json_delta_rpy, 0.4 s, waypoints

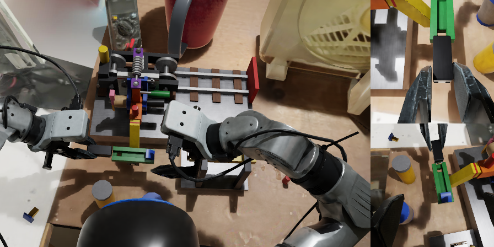R 250 -24 144, 18 75 -64, 97 -22 1, 81. L 276 104 76, -1 -71 -70, -100 6 -4, 18. Camera -3 -2 716, 46 -10 -88, -5 -99 9

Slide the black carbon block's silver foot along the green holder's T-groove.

{"right": {"position": {"x": -0.1, "y": 0.0, "z": 0.0}}, "left": {"position": {"x": -2.1, "y": -6.6, "z": -1.4}, "rotation": {"roll": 0.1, "pitch": 0.5, "yaw": -0.4}, "grip": 0.00}}
